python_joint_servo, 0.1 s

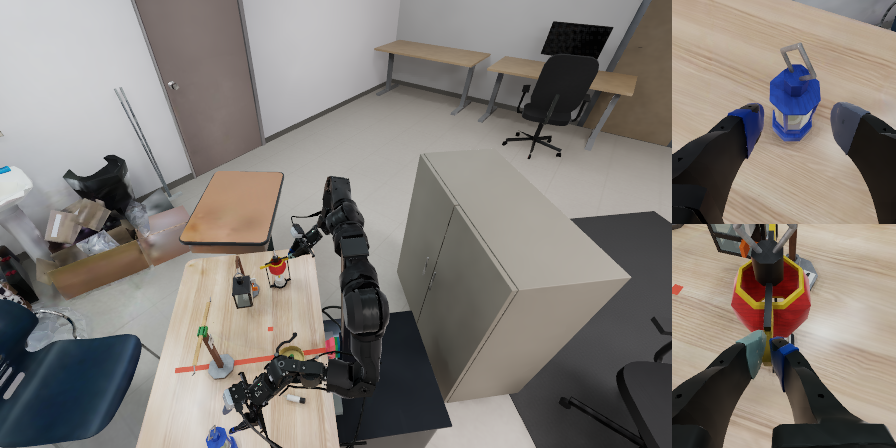R joints -35 85 -40 81 69 8 58, 199 -345 155, 81 29 -51, 34 -94 0, 6. L joints -5 -18 9 96 -16 36 34, 371 253 178, 78 35 -52, 41 -91 0, 46. Camera 123 560 1116, -10 -74 -66, -99 13 0
right.servo_j([-0.611, 1.485, -0.690, 1.420, 1.201, 0.138, 1.009])
right.gripper.move(0.006)
left.servo_j([-0.084, -0.308, 0.155, 1.682, -0.277, 0.625, 0.594])
left.gripper.move(0.046)

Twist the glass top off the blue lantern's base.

right.servo_j([-0.522, 1.329, -0.664, 1.285, 1.074, 0.192, 0.953])
right.gripper.move(0.000)
left.servo_j([-0.073, -0.224, 0.074, 1.682, -0.196, 0.538, 0.617])
left.gripper.move(0.045)
